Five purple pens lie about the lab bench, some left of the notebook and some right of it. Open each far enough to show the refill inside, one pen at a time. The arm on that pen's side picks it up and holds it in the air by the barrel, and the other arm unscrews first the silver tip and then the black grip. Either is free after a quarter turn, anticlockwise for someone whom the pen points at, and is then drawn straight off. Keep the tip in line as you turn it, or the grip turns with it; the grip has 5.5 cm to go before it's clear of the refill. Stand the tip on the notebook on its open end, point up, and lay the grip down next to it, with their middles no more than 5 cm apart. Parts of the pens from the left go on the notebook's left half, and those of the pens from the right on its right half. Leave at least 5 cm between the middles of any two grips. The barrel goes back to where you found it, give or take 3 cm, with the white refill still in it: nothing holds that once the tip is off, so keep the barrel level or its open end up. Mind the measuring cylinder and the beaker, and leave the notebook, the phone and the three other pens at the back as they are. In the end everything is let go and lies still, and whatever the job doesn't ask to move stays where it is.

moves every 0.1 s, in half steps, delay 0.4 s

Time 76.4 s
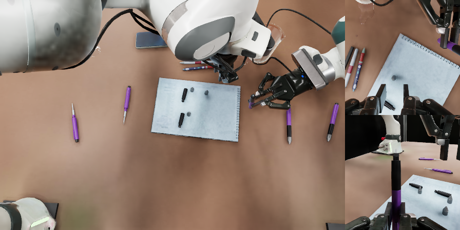C571 R561662316412530464462500593014e657548275 L537647333514599506533501406028e430544269

L534494465511526494500
L529496471509520495500
L515498485503512497500
L509498489503506499500
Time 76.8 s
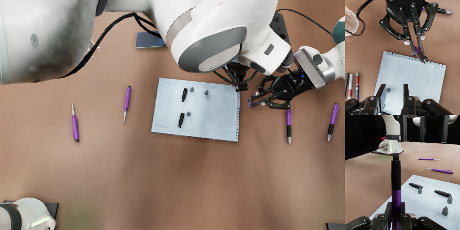C571 R561662316412530464462500593014e657548275 L546639324522597509507508401028e429541266

L512498488503506499500
L516498483503506499500
L512498488
L511498494503504499500
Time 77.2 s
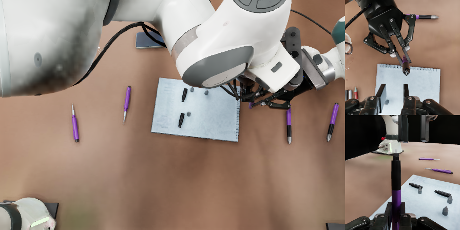C571 R561662316412530464462500593014e657548275 L551639319526596511495512401028e429541265

L512500492
L512500488503504499500
L510500491
L506498496
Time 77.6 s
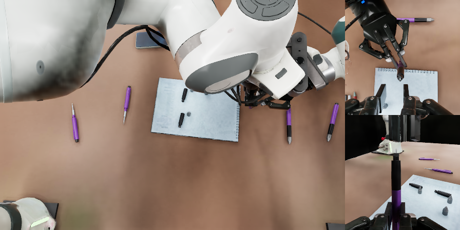C571 R561662316412530464462500593014e657548275 L553638316527596511491514401028e430541264

hold
hold
hold
hold
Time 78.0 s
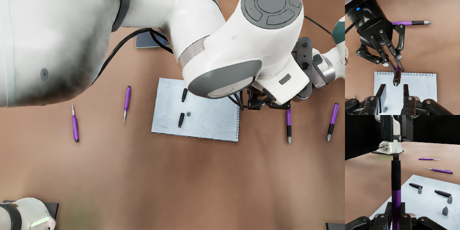C571 R561662316412530464462500593014e657548275 L555638314528595512489515402028e431541263

L506514502
L509528504
L513536505
L513532505
L509524504
L508520501
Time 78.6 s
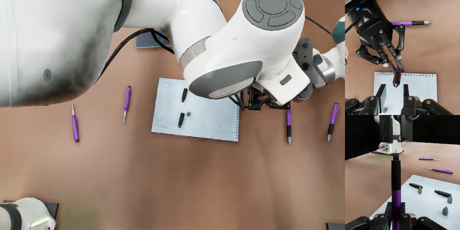C571 R561662316412530464462500593014e657548275 L556639314528595512489515402028e431542264

L507516503
L506510502
L504504502500502500472
L503502499500502500472
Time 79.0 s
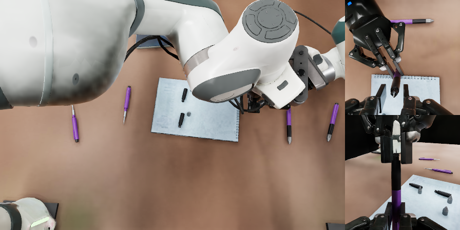C571 R561662316412530464462500593014e657548275 L558646315528595512489515402028e434545266

L502500501500500500474
L500500500500500500485
L500500500500500500487
L500500500500500500487
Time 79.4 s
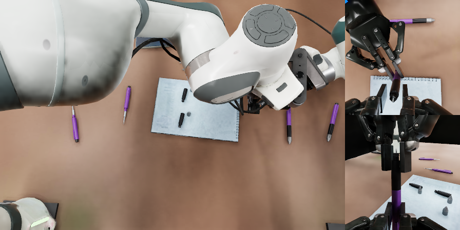C571 R561662316412530464462500593014e657548275 L559648315528595512489515402021e435546267

L500500500487458495487
L500500500474416489490
L500500500472404488490
L500500500472404488490
L500500500472404488490
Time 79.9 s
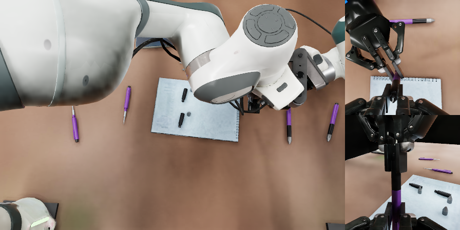C571 R561662317412530464463500593014e657548275 L559648315528595511495513401013e436546266

L500500500472404488490
L500500500472404488490
L500500500472404488490
L500500500472404488490
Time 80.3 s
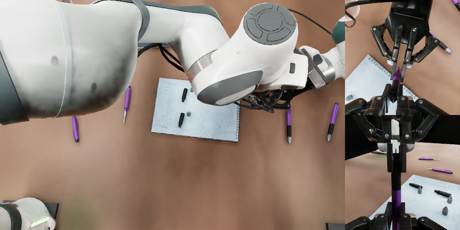C571 R561662317412530464463500593014e657548275 L559648315528595511561491421013e437546263

L500500500472404488490
L496488498485446494490
L493474497498488499490
L485452494
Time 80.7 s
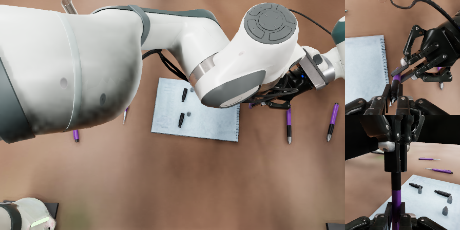C571 R561662317412530464462500593014e657548275 L559648315528595511595474485013e439545259

L482440492
L476432490
L474430489
L483458493
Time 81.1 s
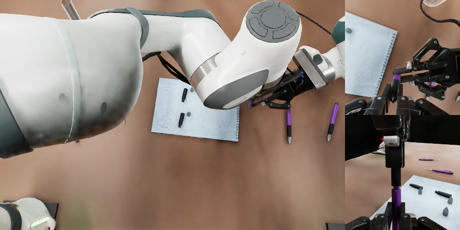C571 R561662316412530464462500593014e657548275 L558645315528595512594470519013e439544256

L493490497
L502512501
L502506501
L500496500
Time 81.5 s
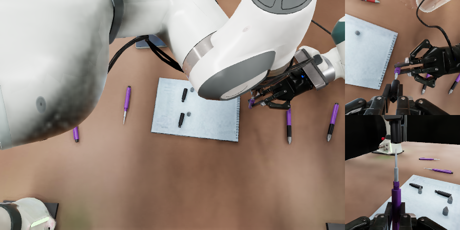C571 R561662316412530464462500593014e657548275 L554631313528595512594470519013e433538253

hold
hold
hold
hold
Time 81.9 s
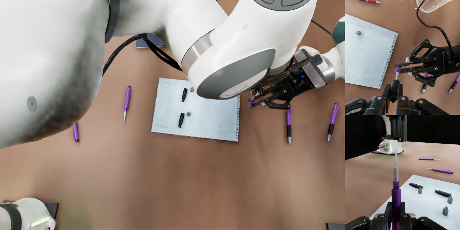C571 R561662316412530464462500593014e657548275 L554631313528595512594470519013e433537253

hold
R509502493497502492490 L488508512506500502490
R520504484493504486490 L474516526511500505490
R526506479489506474490 L461528540520500509490
R526506479485510468490 L459534541527502509490
R524506480485512463490 L466544534530502511490
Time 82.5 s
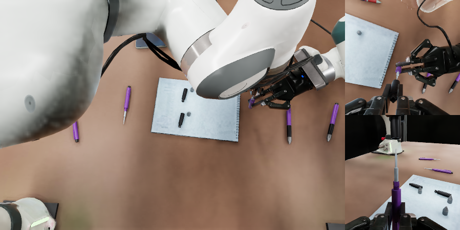C571 R561662316412531464463501593014e656547274 L553631314528595512594470519013e433537253

R523506477484512465490 L472552531529502512490
R526508480486514466490 L479558528529500512490
R526508480488514467490 L484560528529500512490
R526508479488516467490 L485562524529502512490
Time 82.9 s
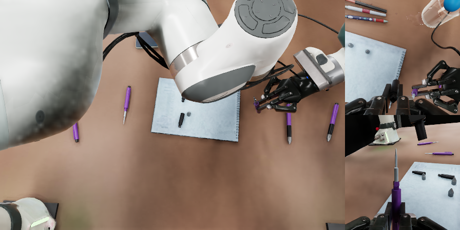C571 R566663313417544467471516594014e654541267 L546638321522594525596474513013e433537252

R524506480488518467490 L486558522529502512490
R526508480490520468490 L488558523530502511490
R526506479490520468490 L490560520530500511490
R526506479490520468490 L492562518529500512490
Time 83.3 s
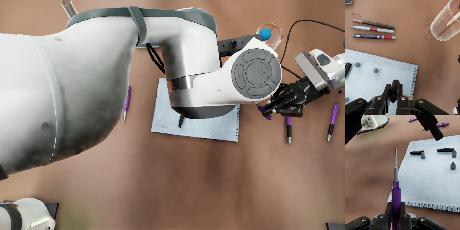C571 R571664310426560470487531594014e649534258 L542650327514589544598481506013e438541250

R525506482492520468490 L494560519529502512490
R525508482493522469490 L494556515529500512490
R526510480493524469490 L494552510528500512490
R526510480496524468490 L499544502520500509490
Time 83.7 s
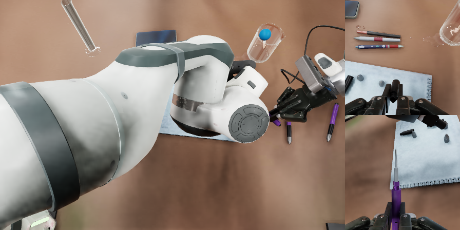C571 R576666306437574475510539591014e646528248 L539664330507579560599490502013e447548245

R526510480496524468490 L503538497514500504490
R523512481497526471490 L501528498
R525514482499526471490 L501522498
R524518484501526472490 L502520496
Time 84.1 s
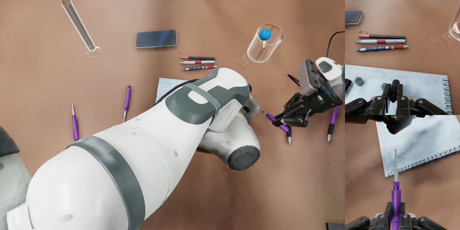C571 R581667302451585481535539585014e643525240 L537677332501568574600499500013e457558239

R522518483502526470490 L502524496
R519520486502528470490 L501520498
R517522490503528471490 L499516502
R514526493505528474490 L498510504498500499514
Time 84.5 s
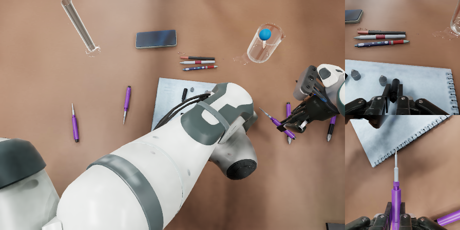C571 R586670299467593487558531575014e642524234 L537682331500564577600500500013e460563237

R511530494506528474490 L498506504498500499511
R507532499506530476490 L499504502500500500511
R504532502507530477490 L502500501500500500510
R500532504505528487490 L504476500
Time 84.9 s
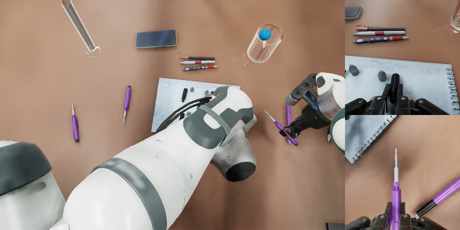C571 R590674296484599494578516561014e641523233 L537684330500564577600500500013e461564237

R498532504502526496490 L499456502
R501532503499514502490 L496446500498504506508
R501532503 L494452498494510508508
R497526501 L497460497487518514506
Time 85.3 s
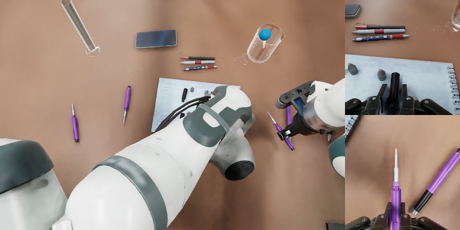C571 R591680295499600499591501542014e639525238 L537684330500565576600500500025e461564237

R499520502 L499460497483524519500
R499510502501500498515 L500458496481526518500
R500504500501500498515 L502460490483528519500
R500502500500498500515 L504466480484528517500
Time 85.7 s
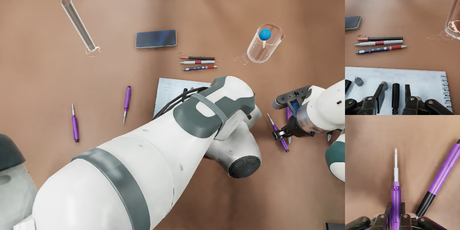C571 R591686296499600500594501534014e637527244 L538675330501566575600505494033e456557238

R502500501500498500507 L507466479484528517500
R502482501 L507466477484530517500
R499464497 L507468477485530515500
R503452497498504499510 L509470473486532513500
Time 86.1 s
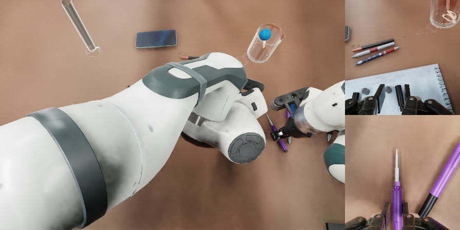C571 R591687296500600500594500533025e637528245 L538666329506575566595516473032e449549244

R503456497498510499510 L511472470486532513500
R507464503498520499508 L513474469486532513500
R513468505498530499500 L513474469486532512500
R521474511498532499500 L513474469487534510500
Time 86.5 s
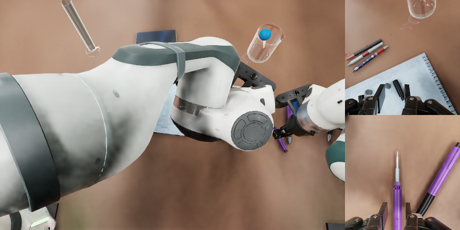C571 R591682296499600501594500533030e638527242 L541659325510582556584523451032e443544247

R527482518500532500500 L511474468487534510500
R530492521500534500500 L511476468487534510500
R533496520498532499500 L514478467488534508500
R531498519498524499500 L516476468489534506500
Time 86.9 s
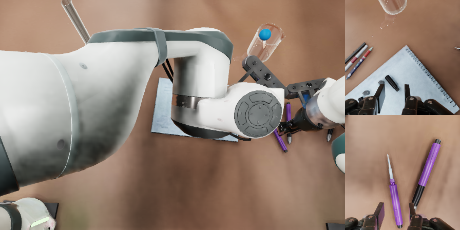C571 R593675298500600500599500516039e640524234 L544653318515588545567525430032e438540250

R529496523500518500500 L513476469489536506500
R516500513501510498500 L514474467490536504500
R506500502 L514474467490536502500
L512476466490536502500
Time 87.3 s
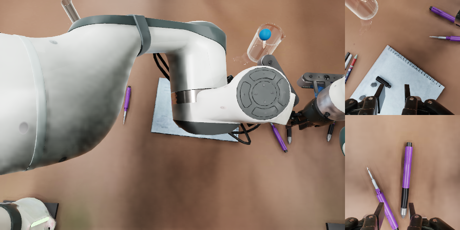C571 R599673302499600500600501492039e642523232 L547649312520592534546522414032e434538252

L512476466490536502500
L512476471494534500500
L510480476494528498500
L507484479494522500500
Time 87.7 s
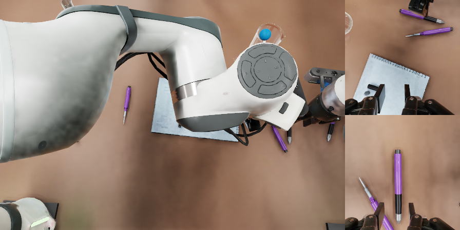C571 R602672304500600500599500485039e642523233 L551643305525594522520517404032e431537254

L503492488496512500500
L504492491498506499500
L505494489500506500500
L505492487500508500500
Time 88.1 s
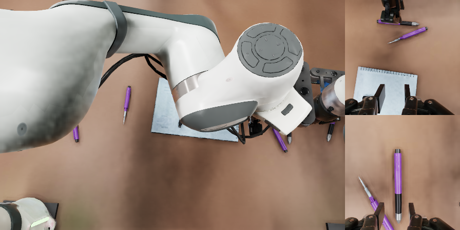C571 R602672304500600500599500485039e642523233 L553639300529595511498512401032e429536255

L504490491498506499500
L504488491498506499500
L502490490498506499500
L501494492
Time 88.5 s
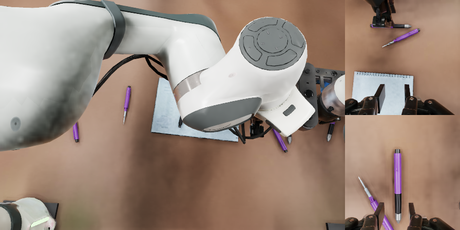C571 R602672304500600500599500485039e642523233 L554638297529595508492511401032e429536256

hold
hold
hold
hold
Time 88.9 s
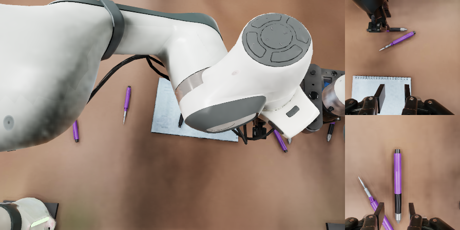C571 R602672304500600500599500485039e642523233 L556636295530595506489510401032e428536256

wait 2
R501514513499500502492
R504526528499500502492
R505538539500500500493
R505540539
R501538529
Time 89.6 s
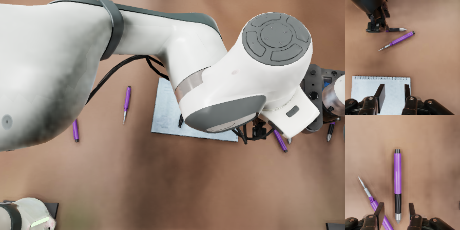C571 R602673304500600500599500485038e642523234 L555636295530595506488510401032e428536256

R500538522
R498534510
R497528503
R498518499
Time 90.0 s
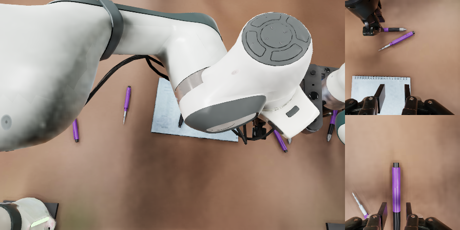C571 R603680311500600499599500486030e641527244 L555636295530595506488510401032e428535256

R497514501
R499508502502500501470
R497504501500500500470
R497502501500500500473
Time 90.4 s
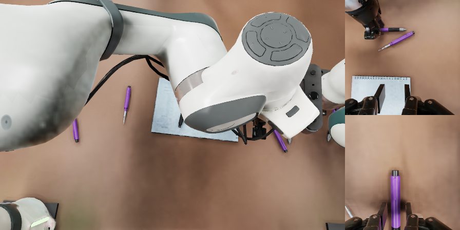C571 R603686313500600499599500486030e640530251 L555636295530595506488510401032e428535256

R500500500
R500500500500500500504
hold
hold
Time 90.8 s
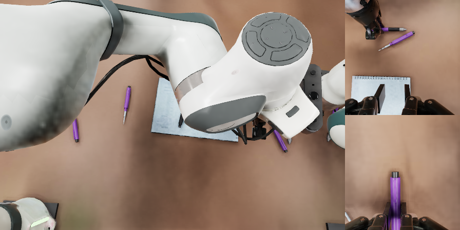C571 R604687313500600500599500486015e640531252 L555636295530595506488510401032e428535256

hold
hold
hold
R500500500500500500482
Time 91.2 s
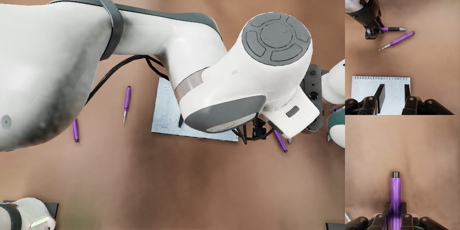C571 R604687313500600500599499486018e640531252 L555636295530595506488510401032e428535256

R500500500500500500482
R500500500500500500485
R500500500500500500487
R500500500500500500487
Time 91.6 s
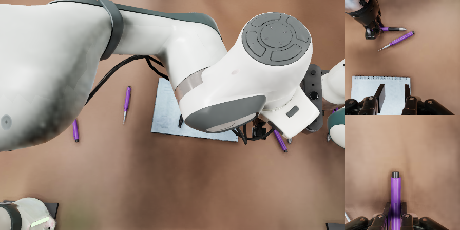C571 R604687313501600500599499486017e640531252 L555636295530595506488510401032e428535256

R500500500500500500487
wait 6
R500480500
R500462500
R499450497499508508490
R500456496496514516490
R498464495493520523490
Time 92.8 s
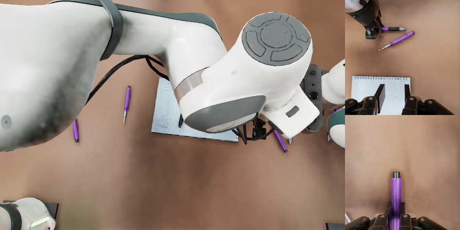C571 R604687314500600500599499486014e640530251 L555636295530595506488510401032e428535256

R491462496491526527490
R480462491490526528490
R475466487488524528490
R469474487487524527490
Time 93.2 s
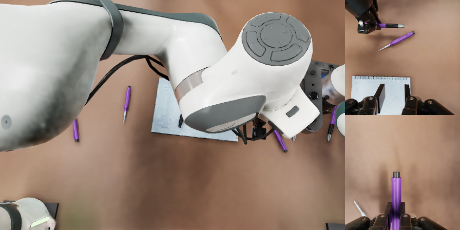C571 R604678313493600499597506478014e643527244 L555636295530595506488510401032e428535256

R466476488487526527490
R464480487485524526490
R462484486485524526490
R462486488482524527490
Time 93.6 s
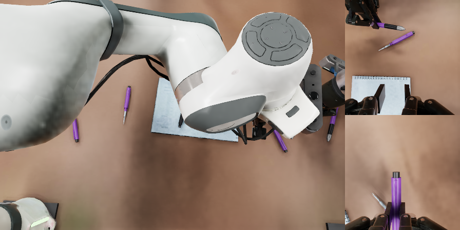C571 R600671312474596494589521459014e644524238 L555636295530595506488510401032e428535256

R462490488482524527490
R462492488480522526490
R461494490481520525490
R460494487479520524490
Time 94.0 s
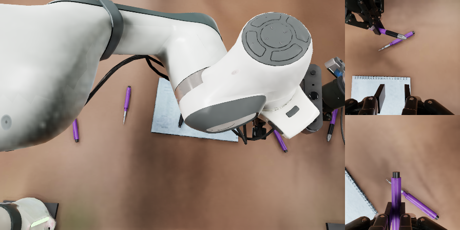C571 R593668309455589490574531440014e645524238 L555636295530595506488510401032e428535256

R462494488477520525490
R462494488477520525490
R463494491475518524490
R461494490475518524490
